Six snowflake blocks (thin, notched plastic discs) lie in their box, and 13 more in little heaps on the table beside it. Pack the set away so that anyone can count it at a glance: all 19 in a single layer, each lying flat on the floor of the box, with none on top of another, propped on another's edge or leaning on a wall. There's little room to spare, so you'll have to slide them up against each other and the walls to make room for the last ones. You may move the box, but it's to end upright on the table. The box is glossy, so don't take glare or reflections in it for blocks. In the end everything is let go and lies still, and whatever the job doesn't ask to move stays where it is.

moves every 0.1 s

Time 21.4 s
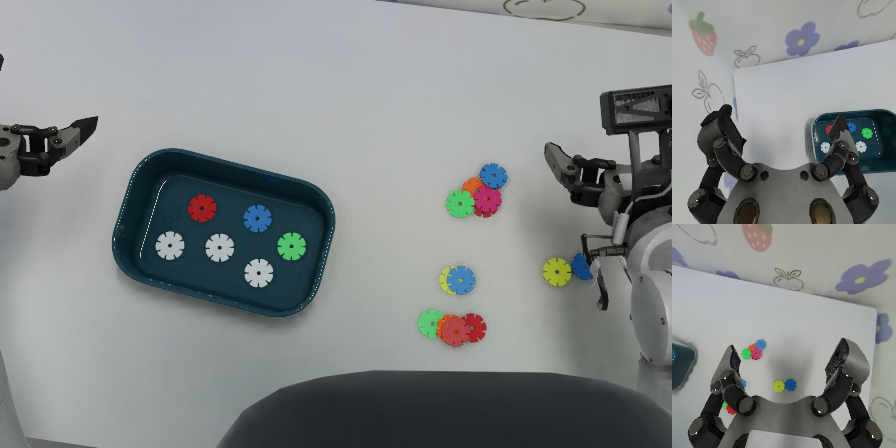C579 R569709314488559580599500514121e578702192 L425702324525558577594503467121e433698206

R498499499498500499460
R497498499496500498460
R492493498492498496460
R489491497488498494460
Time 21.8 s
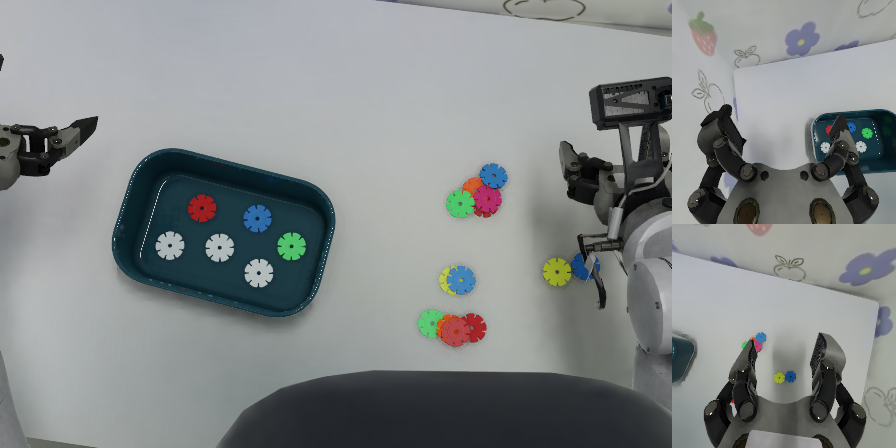C579 R568710312491568572599498515070e581701198 L425702324525558577594503467121e433698206

R486486499486497493460
R483486499484497493468e607446570
R483486499484497493484e644400585
R499495491478497486494e629370590
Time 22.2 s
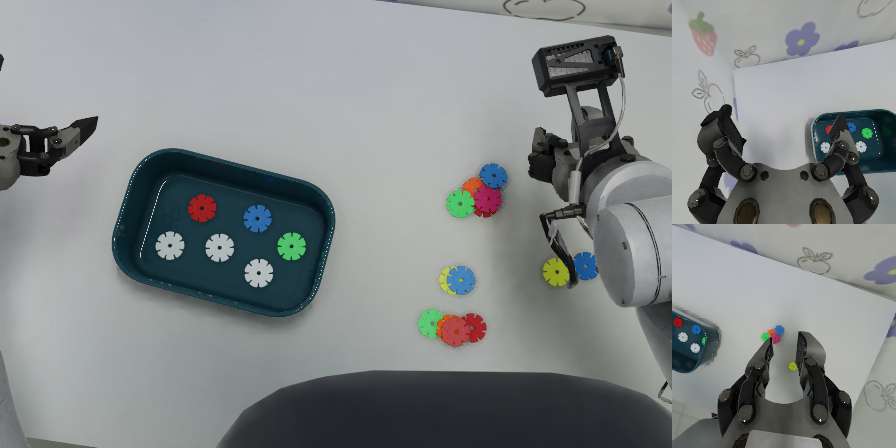C579 R553704312485580558597501524031e601689220 L425702324525558577594503467121e433698206

R513500488475500482500e583364584
R518497491475503483500e540375572
R512493492475504485500e511388564
R504489495475504486500e490400557
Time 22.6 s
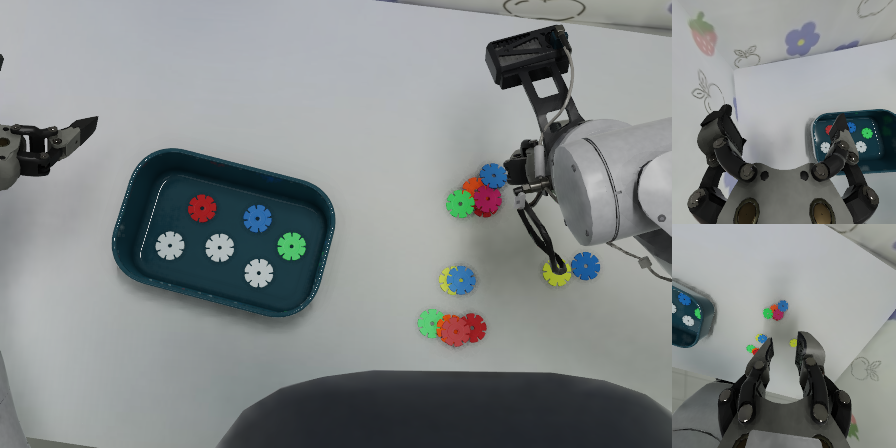C579 R550705306494595531596497529030e616655243 L425702324525558577594503467121e433698206

R494488496477504487500e472414552
R483487497479502489500e460430544
R475492498485501493500
R469500493486503495500
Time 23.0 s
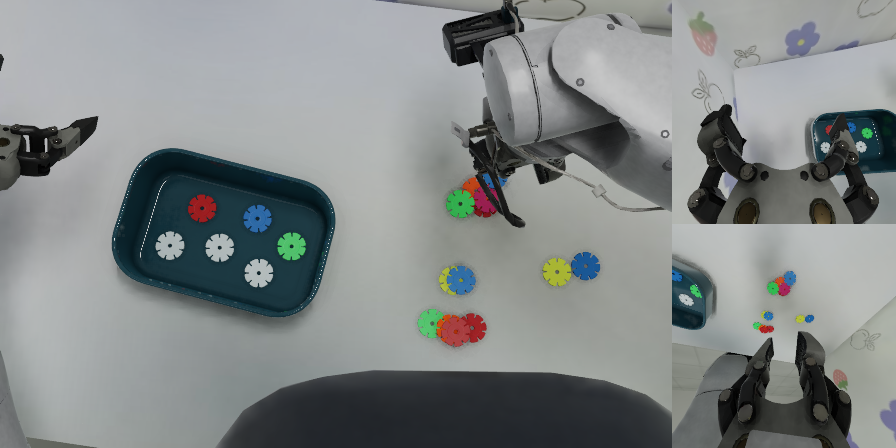C579 R542703303504600501597496526030e605632259 L425702324525558577594503467121e433698206

R479503494492502497500e471480515
R480505496496503498500
R476509492495506498500
R470515487496507499500
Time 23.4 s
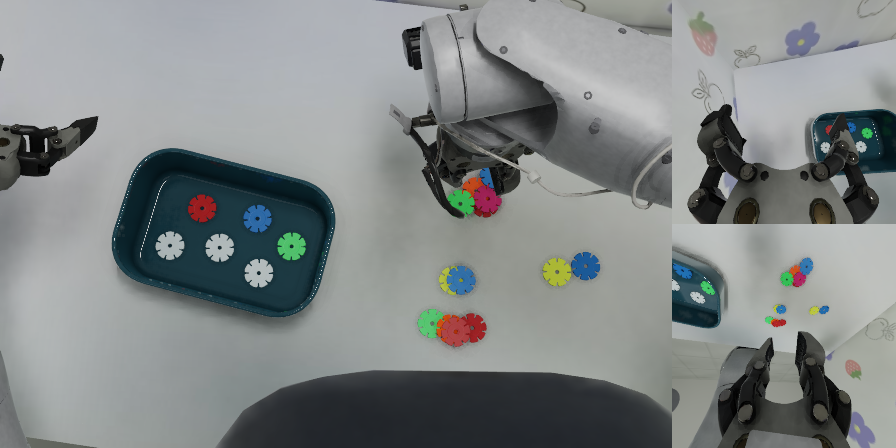C579 R532705300506600492598496519030e594628264 L425702324525558577594503467121e433698206

R469518486499508500500
R470519486501508502500e470463505
R474518488503509500500
R476519491505511499500e457452501
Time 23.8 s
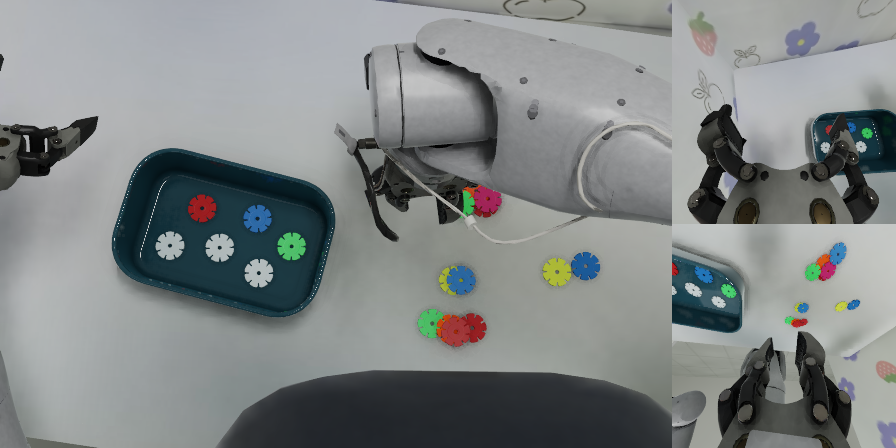C579 R520712295500600491600500508030e584621267 L425702324525558577594503467121e433698206

R474522489506512498500e455465500
R473523488505512498500e458480500
R473523487504511499500e463493501
R476521488503508499500
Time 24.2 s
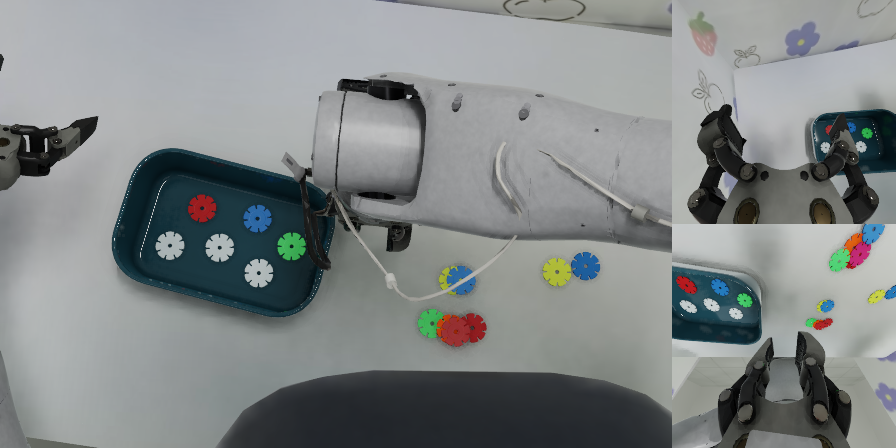C579 R509720291500600497600500491030e570615268 L425702324525558577594503467121e433698206

R477519490503507500500
R478518489502506501500
R481515490501505501500
R485512492500505501500e480498498
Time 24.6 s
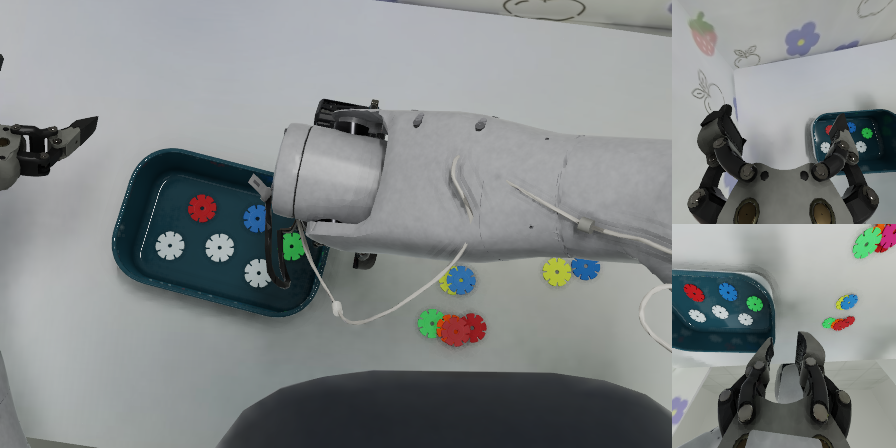C579 R500727288498600499598502482030e564619269 L425702324525558577594503467121e433698206

R487511494500504501500e478492496
R496506501
R497505500502501500500
R496506499e485492496
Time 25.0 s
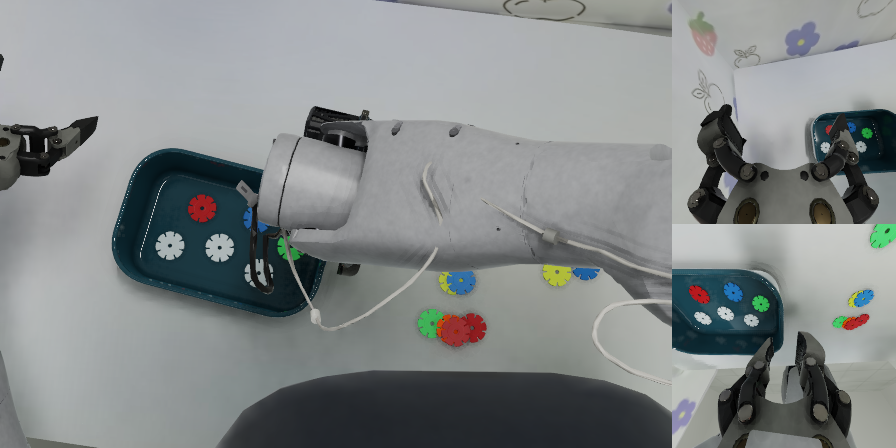C579 R497729287497600501598503478030e558617268 L425702324525558577594503467121e433698206

R497505497e482489494
R500504500501500498500
R498504501501502499500
R498504500
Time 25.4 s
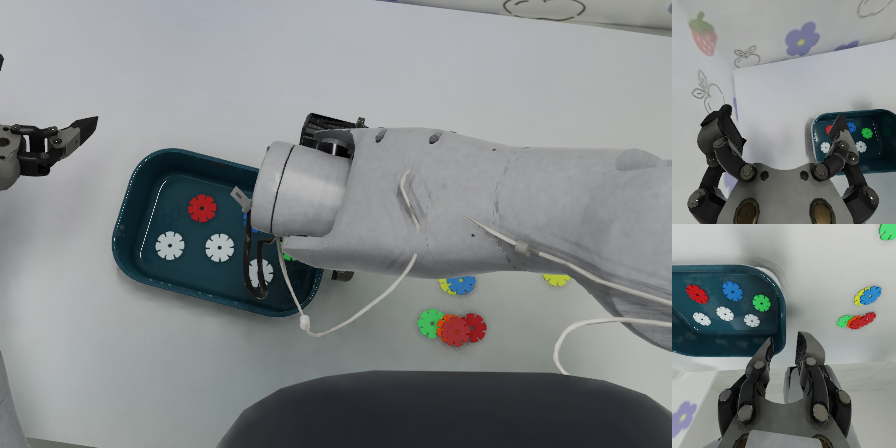C579 R496731286498600501597503477030e554615267 L425702324525558577594503467121e433698206

R498505499e491496497
R498506499e490496497
R500503501
R500503501500501500500
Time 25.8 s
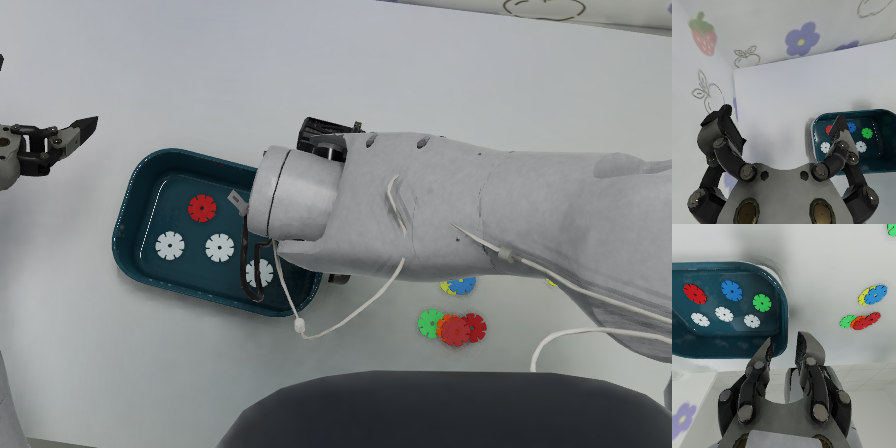C579 R495733286498600501597503477030e551615267 L425702324525558577594503467121e433698206

R500505501
R500504500
R500502500
hold
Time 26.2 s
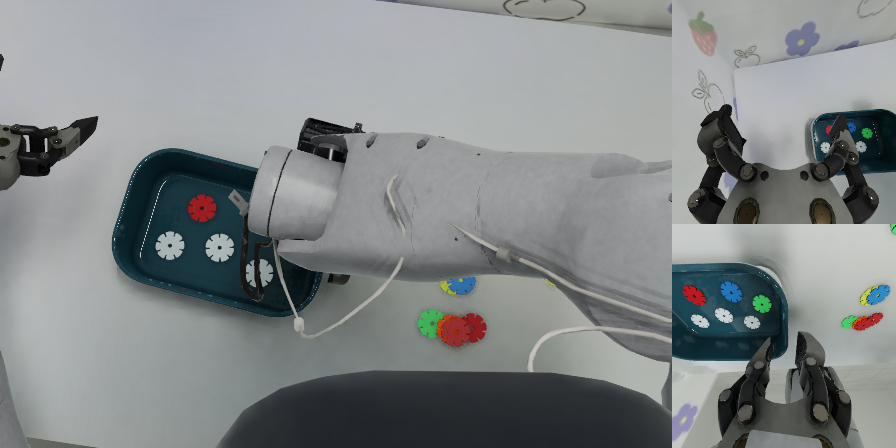C579 R495734286497600501597503476030e551616267 L425702324525558577594503467121e433698206

hold
R500505501
R501509501
R501518501
R501524501
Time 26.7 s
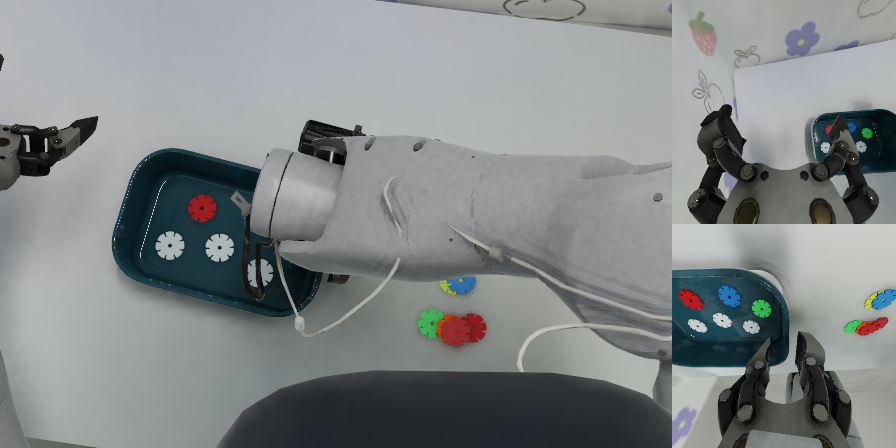C579 R495738287497600501597503476030e550619267 L425702324525558577594503467121e433698206

R501521499500500500488
R501515498500500500488
R500507500501500500475
R500503500500500500481
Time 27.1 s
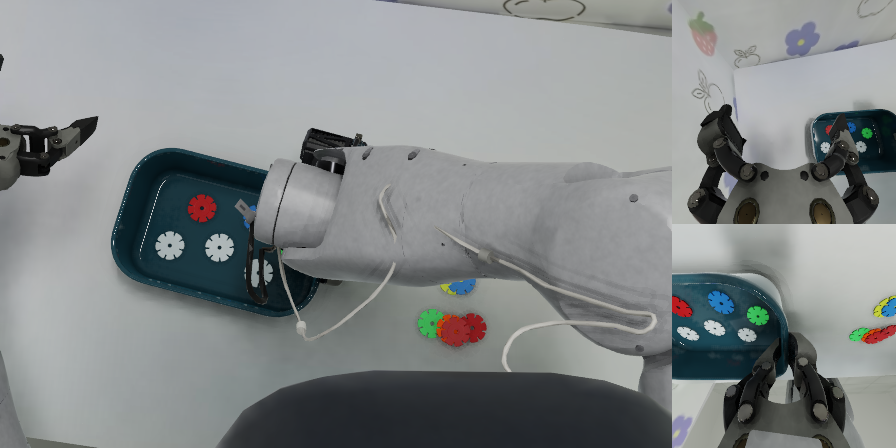C579 R495743287497600502597503476008e549623268 L425702324525558577594503467121e433698206

R503500500500500500492
R507500499500500499494
R515500499500500499494
R521501499500500499494
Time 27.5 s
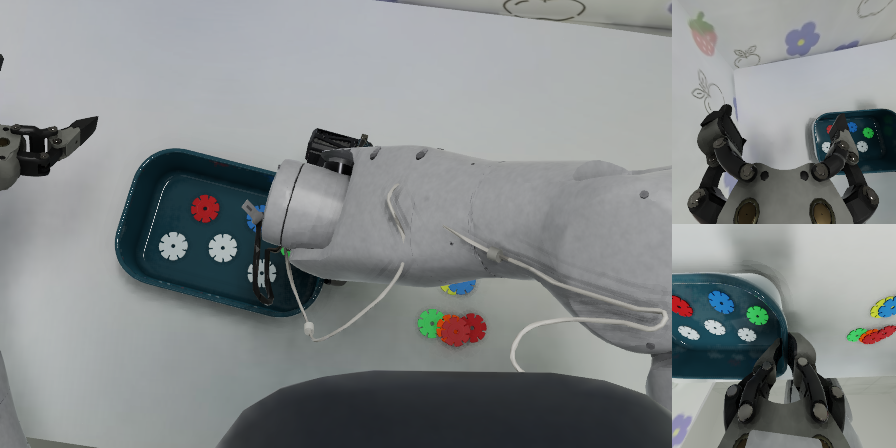C579 R498743286497600502597504476007e551622268 L425702324525558577594503467121e433698206

R526501500
R526501500
R524500500
R521500499
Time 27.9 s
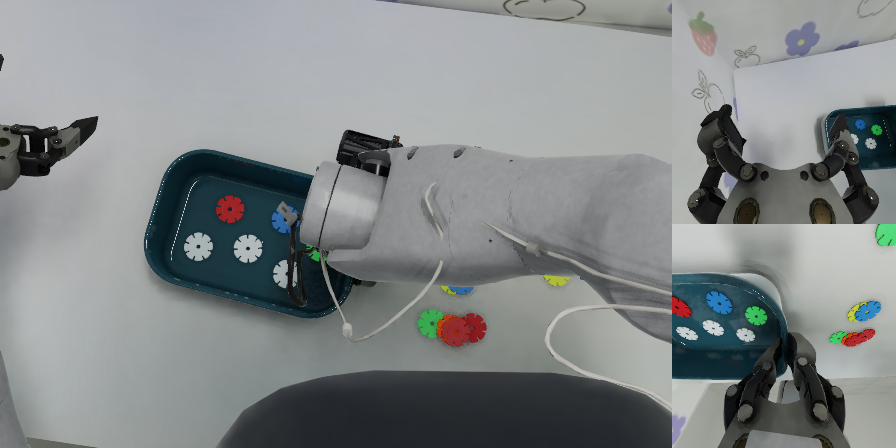C579 R506743286497600502597504476007e556620269 L425702324525558577594503467121e433698206

R518501499
R516501499
R514501500
R512501500
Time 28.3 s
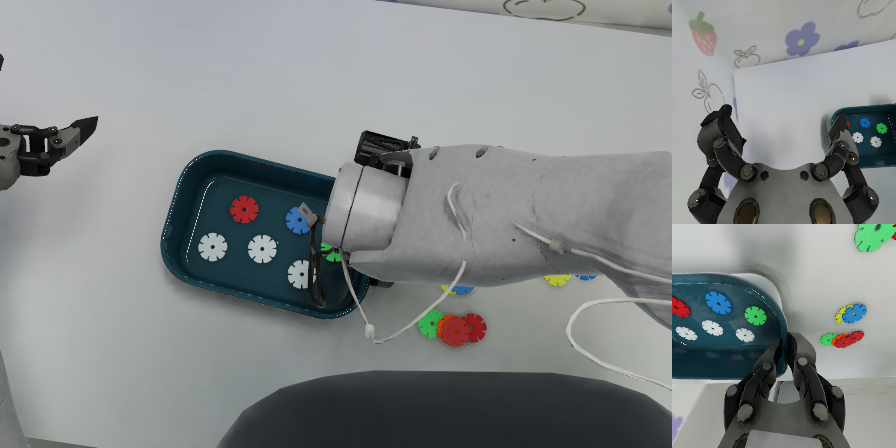C579 R510743286497600502597504476007e559618269 L425702324525558577594503467121e433698206

R511501499
R511500499
R511500499
R511501499
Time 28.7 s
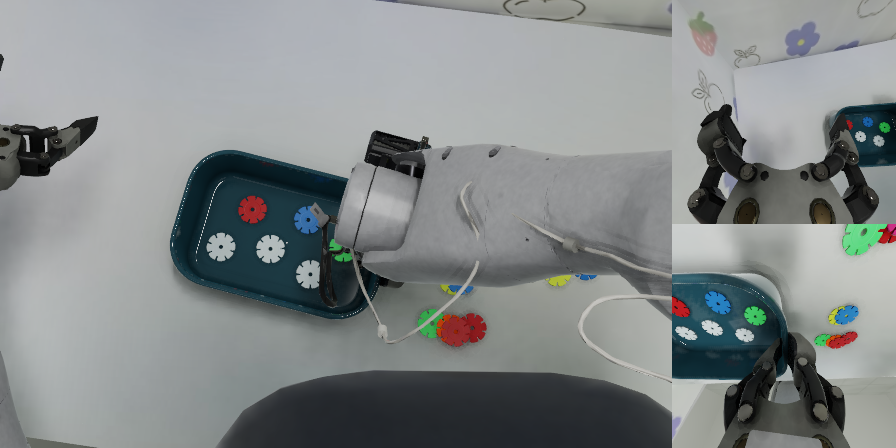C579 R513743286497600502597504476007e561618269 L425702324525558577594503467121e433698206

R509501499
R508501499
R506501499
R505501499
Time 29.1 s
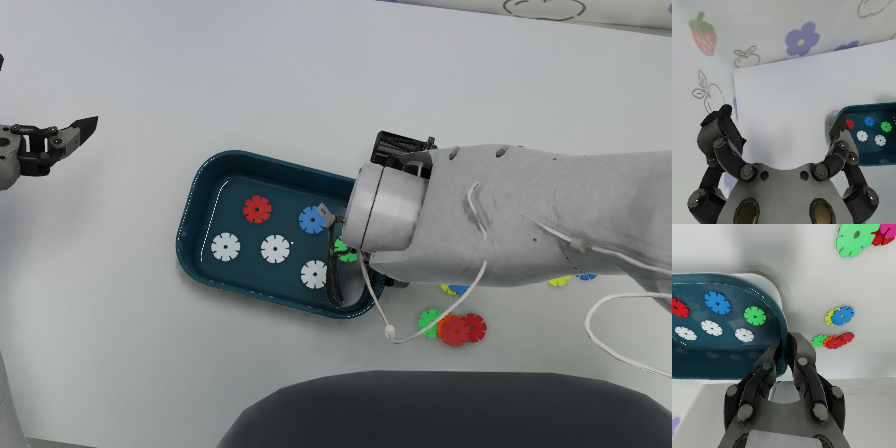C579 R514743286497600502597504476007e562617269 L425702324525558577594503467121e433698206

R504501499
R504501499
R503501499
R502500499
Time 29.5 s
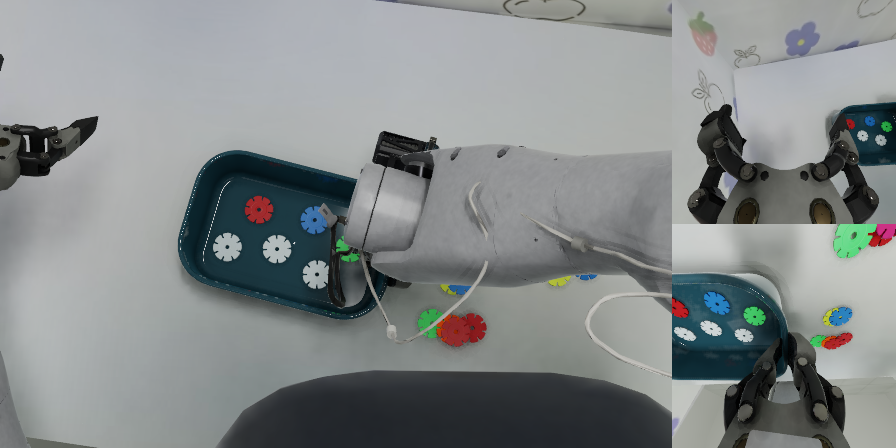C579 R515743286497600502597503476007e562617269 L425702324525558577594503467121e433698206

hold
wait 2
R501500499499500500524
R501500499499500500524
R498500501500500501518
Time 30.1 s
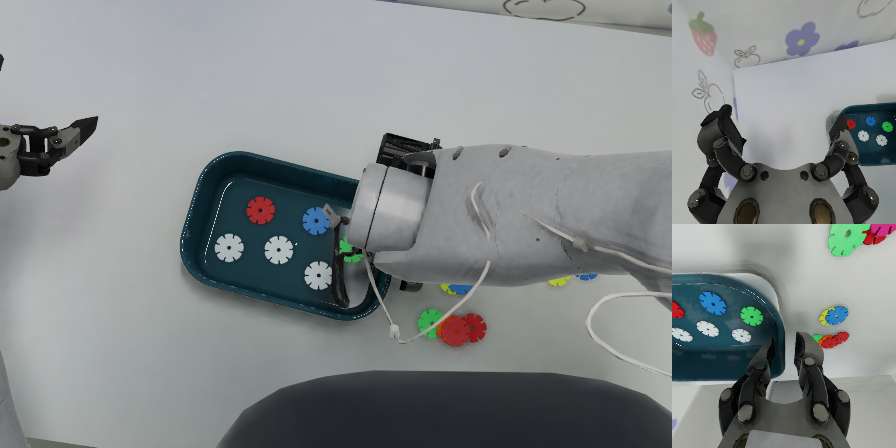C579 R516744285498600501597502476028e562617269 L425702324525558577594503467121e433698206

R496499501
R496493501
R496487501
R491474501
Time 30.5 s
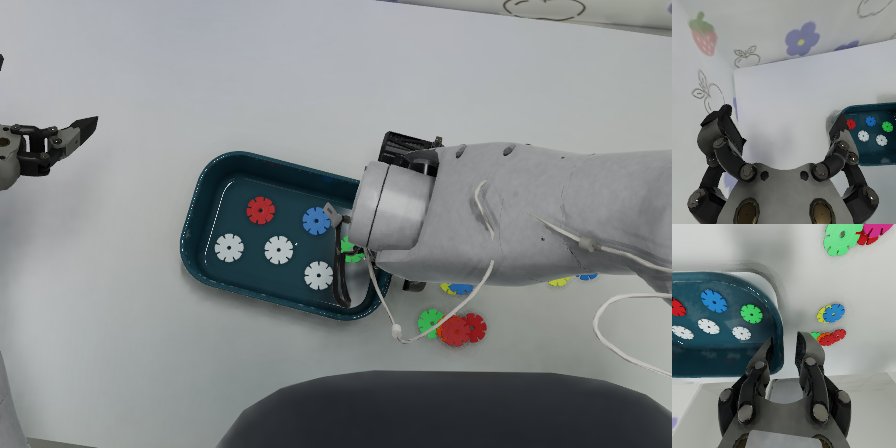C579 R517741285499600501597501476029e562615268 L425702324525558577594503467121e433698206

R486464501501498502500
R473474500501496502511e486481493
R465488499501494501511e476495495
R460501497501493501507
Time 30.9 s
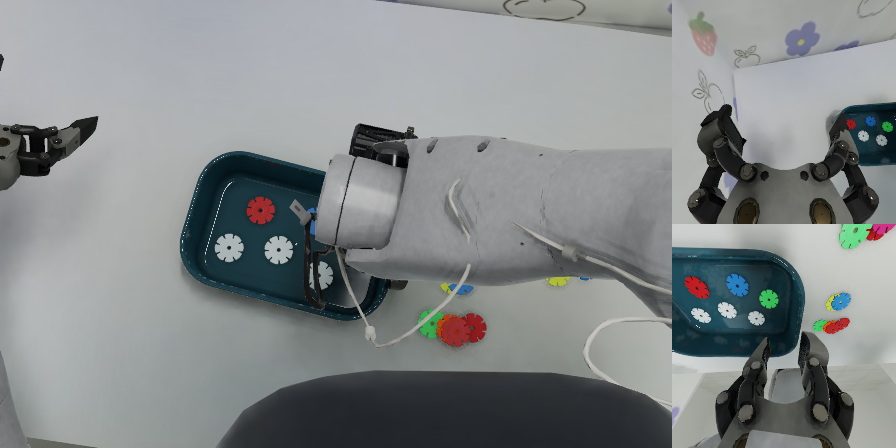C579 R508733284499600501598501481039e558610266 L425702324525558577594503467121e433698206

R460507497501493502500
R467515496500493502500
R474520497500493502500
R482520497500494501500
